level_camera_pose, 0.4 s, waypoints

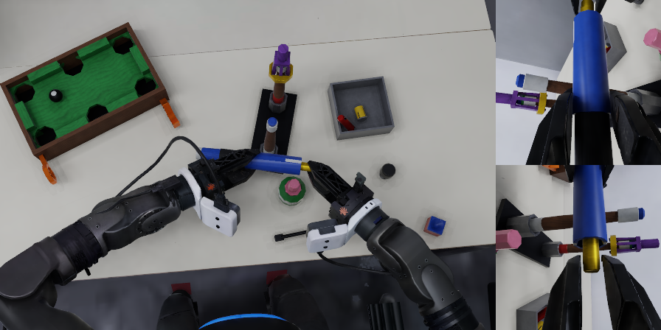R 99 808 212, -65 22 73, -2 -96 28, 13. L 4 814 229, 85 22 47, -1 91 -41, 28. Camera 946, 0 96 26, 100 0 0
R525702303435522573498404528013 L501704307585522547499591459028

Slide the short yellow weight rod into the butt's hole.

R523702303435522573498404528000 L501704307585522547499591459000
